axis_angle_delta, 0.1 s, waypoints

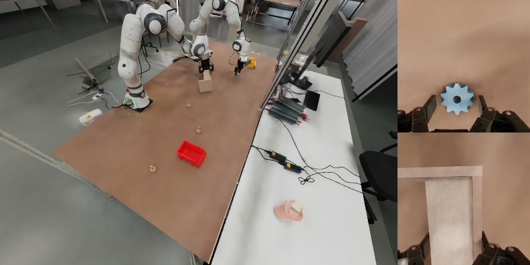R 381 22 135, 19 11 -98, 83 51 22, 73. L 594 443 17, 0 0 -100, -31 -95 0, 68. Camera 853 -1147 882, -23 55 -80, 88 46 6

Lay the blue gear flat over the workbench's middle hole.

right position: -0.4 -0.7 1.6; rotation: 0.48 -0.83 -0.30 14.3; gripper: 3.3
left position: 0.2 0.0 -0.5; rotation: -0.20 -0.96 -0.17 0.2; gripper: 2.8
